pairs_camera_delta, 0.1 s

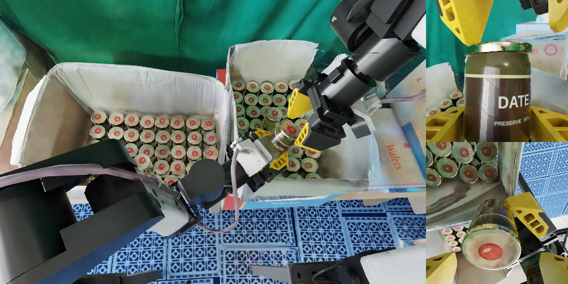R 158 -28 428, -41 54 73, -3 80 -61, 64. L 128 9 482, 83 -51 24, 56 77 -31, 47. Camera 888, 3 -46 -89

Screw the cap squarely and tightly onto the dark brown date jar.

R: position x=+0 y=+0 z=+0 rotation rx=+12.3 ry=-16.3 rz=-22.3 grip=-1 | L: position x=+0 y=+0 z=+0 grip=-45
